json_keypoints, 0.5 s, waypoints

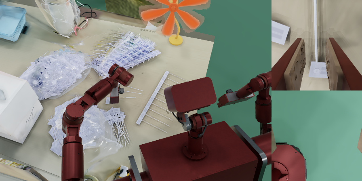R 338 -411 60, 25 2 -97, -2 -100 -3, 74. L 566 141 31, 14 5 -99, -97 19 -13, 16. Camera -138 226 1161, 52 -16 -84, -29 -96 0
{"right": {"points": [306.9, -414.1, 176.0, 338.6, -364.4, 61.4, 336.5, -458.3, 58.6]}, "left": {"points": [549.6, 135.1, 150.0, 548.7, 144.2, 29.0, 583.9, 137.3, 33.6]}}

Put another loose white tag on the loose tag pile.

{"right": {"points": [307.1, -414.1, 176.1, 338.9, -364.4, 61.5, 336.7, -458.3, 58.7]}, "left": {"points": [550.4, 136.0, 134.0, 555.3, 143.8, 13.7, 578.7, 139.1, 16.8]}}
